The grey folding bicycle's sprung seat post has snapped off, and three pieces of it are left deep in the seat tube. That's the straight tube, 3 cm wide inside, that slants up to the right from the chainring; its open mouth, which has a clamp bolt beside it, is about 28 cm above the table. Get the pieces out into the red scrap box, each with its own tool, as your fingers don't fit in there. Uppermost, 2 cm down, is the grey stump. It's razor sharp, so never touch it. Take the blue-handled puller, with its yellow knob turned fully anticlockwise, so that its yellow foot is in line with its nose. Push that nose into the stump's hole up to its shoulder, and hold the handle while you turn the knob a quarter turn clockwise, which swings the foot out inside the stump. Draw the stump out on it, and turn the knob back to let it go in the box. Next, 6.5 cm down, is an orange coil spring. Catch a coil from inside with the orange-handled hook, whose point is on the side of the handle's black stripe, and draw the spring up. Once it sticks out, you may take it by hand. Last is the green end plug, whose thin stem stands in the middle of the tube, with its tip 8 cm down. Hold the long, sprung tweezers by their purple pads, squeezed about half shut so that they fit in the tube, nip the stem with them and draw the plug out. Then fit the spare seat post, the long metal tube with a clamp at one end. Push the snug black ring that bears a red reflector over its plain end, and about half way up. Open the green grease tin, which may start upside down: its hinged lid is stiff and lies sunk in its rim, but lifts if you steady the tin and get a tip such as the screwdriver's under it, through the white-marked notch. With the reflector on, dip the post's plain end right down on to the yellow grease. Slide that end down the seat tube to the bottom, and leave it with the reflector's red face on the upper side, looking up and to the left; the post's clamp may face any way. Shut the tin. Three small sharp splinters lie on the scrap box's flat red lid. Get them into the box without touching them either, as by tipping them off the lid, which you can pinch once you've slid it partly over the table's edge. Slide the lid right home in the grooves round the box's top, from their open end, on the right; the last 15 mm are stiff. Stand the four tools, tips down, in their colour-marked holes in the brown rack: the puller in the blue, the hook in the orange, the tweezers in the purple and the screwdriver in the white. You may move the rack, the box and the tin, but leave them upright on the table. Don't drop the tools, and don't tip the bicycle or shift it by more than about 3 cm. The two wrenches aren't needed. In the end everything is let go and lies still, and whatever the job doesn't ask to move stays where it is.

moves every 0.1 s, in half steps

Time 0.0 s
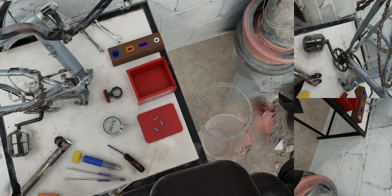C576 R606720317445557561575503566095e611701201 L398718245501557582600505496095e466699149

L518504505492516502460
L533510512485530506460
L555520517478550511460
L570530519474564513467e409444474
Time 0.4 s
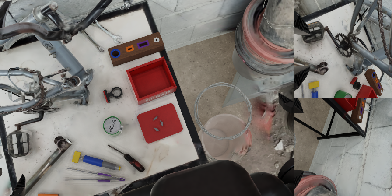C576 R606720317445557561575503566095e611701201 L404719248514565575596508475061e458696146

L579540519474570517484e404442483
L581548518475570520493
L588552520476568523500
L589554521477568524500
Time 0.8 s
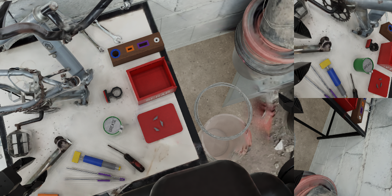C576 R606720317445557561575503566095e611701201 L420727252534580550571513431046e439685146

L596556522477570524500
L595558524476570526500
L588552522477566524500
L579546519480562523500
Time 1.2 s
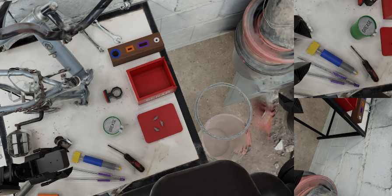C576 R606720317445557561575503566095e611701201 L440740257534593515524507403046e414674162

L558534512485554519500
L543526506488546516500
L533518503496548516500
L532512500498556515500
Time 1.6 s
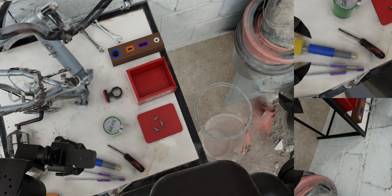C576 R606720317445557561575503566095e611701201 L449745258524597497486500401046e405670179

L523520499500538509500
L517530503502516505500
L505522498
L504508498
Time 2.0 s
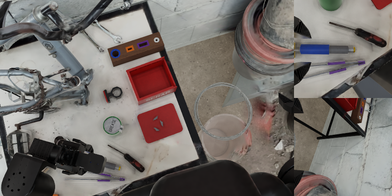C576 R606720317445557561575503566095e611701201 L452749257520598495474500403046e407676182

hold
hold
L504518500
L509536500
L514544496
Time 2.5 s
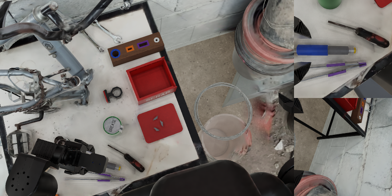C576 R606720317445557561575503566095e611701201 L452752258519598495474500403046e408678182

L511542497
L509532496
L506522497
L503510499499500497463
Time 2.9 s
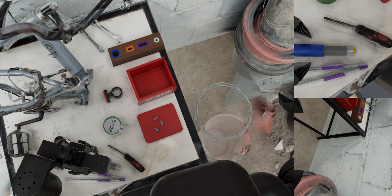C576 R606720317445557561575503566095e611701201 L454759257520598495474500403046e410681182

L503504499499500497463
L502502501500500500471
L502500501500500500486
L502500501500500500486
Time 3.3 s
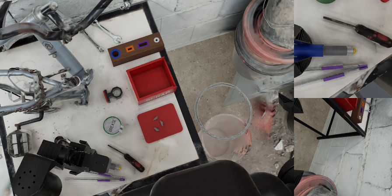C576 R606720317445557561575503566095e612701201 L454759257520598495474500403024e410682182

L501500498500500500486
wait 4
R492476514508494486460 L500470500
R485454526516488472460 L500440500
R465418542529478457460 L510430526515500506490
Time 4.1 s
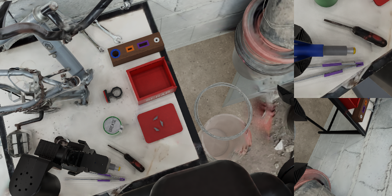C576 R604714321449559563571488569067e616699203 L454752258519598496475501403024e409680182

R455398551537472447460e574462523 L522440547525502512490
R437384550545468445472e577458527 L544436569538510522490
R431386541547466449482 L556430589550514529490
R420388533549464454492 L572418591554524530490
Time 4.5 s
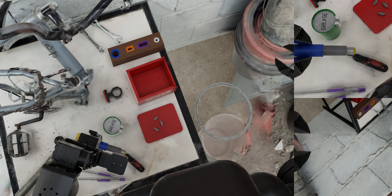C576 R595694330457557570547448571034e627694208 L459741270504598520468520407024e412686185

R417388529550464457500 L573412587554528535490
R406392520550462460500 L577402580552536538490
R401396513551460462500 L577400571546542540490e525532578
R392402503549456466500 L571396565545548542490e511510578
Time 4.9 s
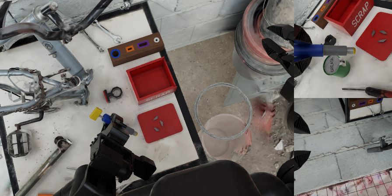C576 R577672335452543576509416553032e636689219 L473723286487583554440537429024e419696198

R390408500549454466500 L568394559544550541490
R388418492548452468500 L562394549541554541490
R386428486545450468500 L557396546538556542490
R386442479543446469500 L544398541535554543490
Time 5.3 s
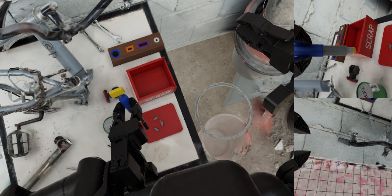C576 R550653332432530567471405513032e645678240 L487701297494558581407526474024e417691213

R383452475542444471500e527422612 L537402537534554545490
R386466470540444470500e519402612 L520404534532554548490
R388474467538442469500 L505406532530552549490
R390488463538442469500 L478406536525548553490e452400519
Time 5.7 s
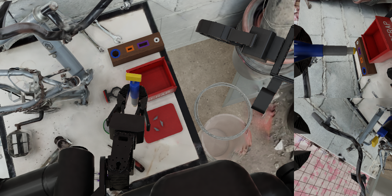C576 R526645324414529542456415469032e648654261 L492684303513542590402495516024e409675221

R393500462537444468500 L462408534520546557490e458396513
R396514457538448466500 L436410535514542561490
R396518457543450465500 L421414534508538562490
R399524452546456464500 L423426530505528551490
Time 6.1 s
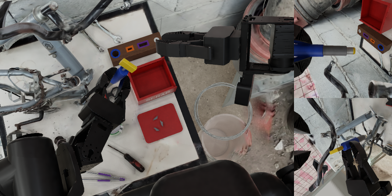C576 R507647316410539521458437435032e641620276 L483672307524544586420459543024e402657221

R400522450548464463500 L434440523502520540490
R423516457538476473500 L450482511502508522490
R444508469530484483500 L459510507503500506490
R474506485514492492500 L483522497
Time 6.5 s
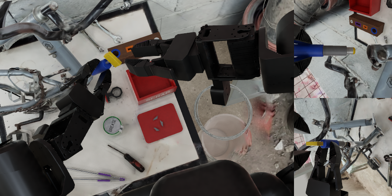C576 R490650308416551517462468413032e623598281 L472668310523548585432445549024e400651217

R492502491 L495508497
hold
hold
L499496502
L499496502
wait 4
L491508495503500499490
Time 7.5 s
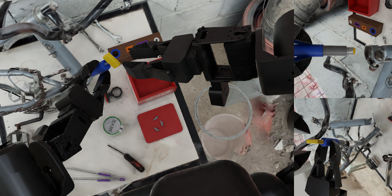C576 R490650307416552517463468413032e621597282 L472668310523547585432445549024e399652214

L484518488504502498490
R487514499500502500500 L477534487
R476528498 L474538492
R470540492501502498500 L479536497
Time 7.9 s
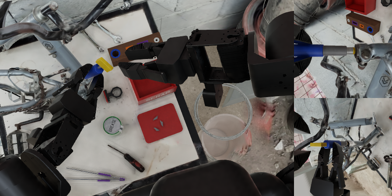C576 R487652308416551518462468413032e619597283 L467672309524545586432445548024e398652204

R471540495 L484532496
R470540492 L489524496
R469540494498502499500 L490520497
R472536493 L492518498
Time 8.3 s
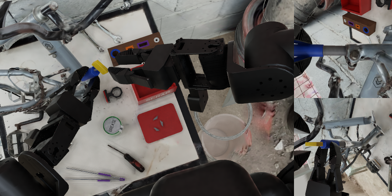C576 R480660307417552520460468414032e611596288 L464676309524545586432445548024e397651198

R476534493 L492516498
R486520497 L495512497
R495508497 L499506497
L501504498
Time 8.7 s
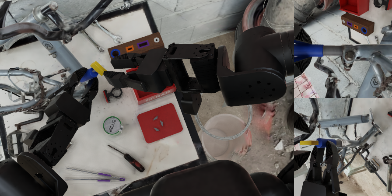C576 R478663307417552519460468414032e607597291 L463678309524546586432445549024e397651196

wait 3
R485510503 L496508500
R468520507502502501500 L493510501
R463526509 L488512500
R467526506 L487512502
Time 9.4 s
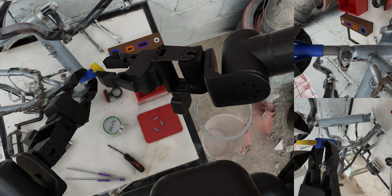C576 R472667308417551521459469414032e601597294 L462679309525546586432445549024e397651195

R473518508 L490508501
R478514506 L496504500
R489506503500500500469
R497502501500500500469
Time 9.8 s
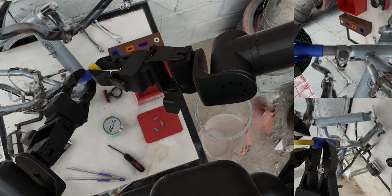C576 R469669309417551520459469414017e596598296 L462680309525546585432445549024e397650194

R500500500500500500478
R501500503500500500492
R501500503500500500491
R501500503500500500491
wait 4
R500500500489514499491
R502500501478528499491
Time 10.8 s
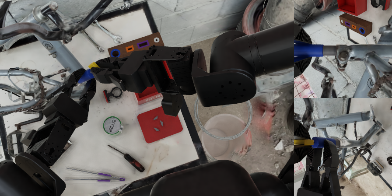C576 R469669309418553523454464419010e596598296 L462680309525546586432445549024e397650194

R500500500466542499491
R500502500458552501491
R500502500455558502491
R501502498453558501491
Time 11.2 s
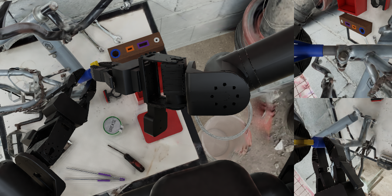C576 R469670309429561535430444456010e592601299 L462680309525546586432445549024e397650194

R501500498453558501491
R501500498453558501491
R501500498453558501491
R500500500452558500491
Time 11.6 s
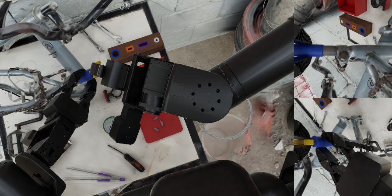C576 R469670309445574538423437509010e583606302 L462680309525546585432445549024e397650194

R498500499453556501491
R498500499456556500491
R498500499468542500491
R500500500477528501491
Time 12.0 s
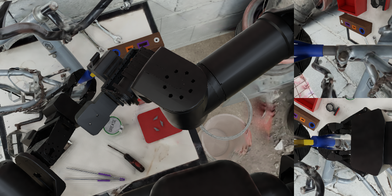C576 R470670309457584534432445550010e572611305 L462680309525546585432445549024e397650194

R500500500487514502491
R500500500496504500491
R510486499 L511486501
R522472498 L522472501
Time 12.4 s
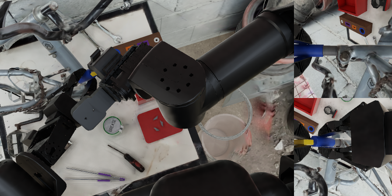C576 R471669309458585532434447554010e573611305 L463679309524546585432446549024e397651196

R532458500 L534458501
R538452498 L537452500
R547442499 L546442501
R553434500 L553434500
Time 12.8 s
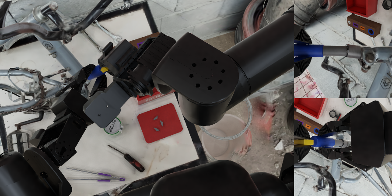C576 R479659308458585531434448554010e581606303 L471669308524546585431446549024e399652210

R555428501 L555428501
R552426502 L554426503
R546436503 L545436505
R539448504 L539446504
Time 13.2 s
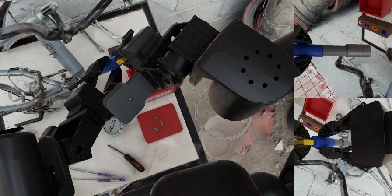C576 R488648308458585531434448554010e592601299 L480658308524546585432446549024e403646227

R522472501 L521472503e507460520
R509488500 L508488502e502478501
hold
hold
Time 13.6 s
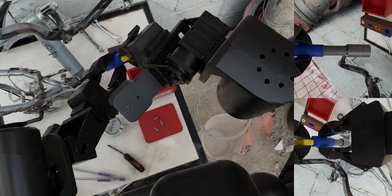C576 R490644309458585532434447554010e596600297 L482654309524546585432445549024e404642230

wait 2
R523516508501500498491 L526518508499500497490
R547532518501500494491 L550534517498500495490
R567548524499500490491 L570552523499500490490
R574556528500500488491 L579560526500500488490
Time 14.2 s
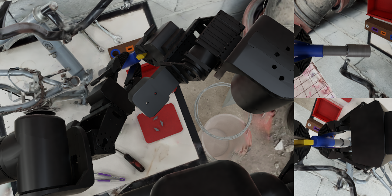C576 R500650312461586532432450553010e604603296 L493661312526544586429448548024e408646237

R577564527500500488491 L582568526499502490490
R575566526500500488491 L579572524497502489490
R570572523498500487491 L575576522496500486490
R567576524499500486491 L572580522496500486490
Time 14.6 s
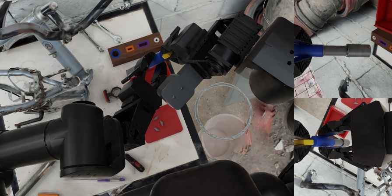C576 R513662317467589532429454553010e615608294 L506672317529542586426453548024e416656246

R561580523499502486491 L566586521496500486490
R554586522497502485491 L561592518497502485490e540592498
R542592519497500485491 L550598517497502485490e531594481
R534598517498500483491 L543604513495500484490
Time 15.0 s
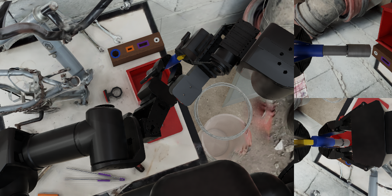C576 R524680323478592533424462554010e619614294 L518691323534538586421461548024e423675245

R521602512498500483491 L528608511495500484490
R510604510498500483491 L518610508495500484490
R498606508498498487491 L504610505496500486490
R491606504498498492491 L496610502496500491490
